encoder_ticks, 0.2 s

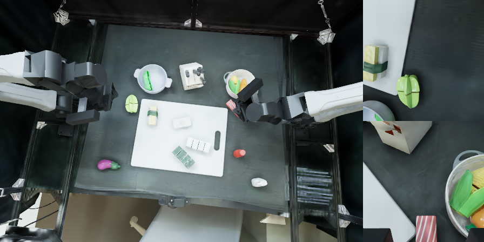R joints 3 67 27 -17 32 45, 31 -208 35, 46 53 -71, 70 -71 -7, 22. L joints 12 57 51 -69 10 88, 35 274 132, -14 -27 -95, -14 96 -26, 57. Camera -199 12 827, 21 0 -98, 4 -100 1
2078,2813,2357,1854,2410,2563,22,2182,2695,2629,1261,2159,3051,57

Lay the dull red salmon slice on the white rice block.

2094,2820,2415,1879,2294,2398,5,2182,2695,2629,1261,2159,3051,57
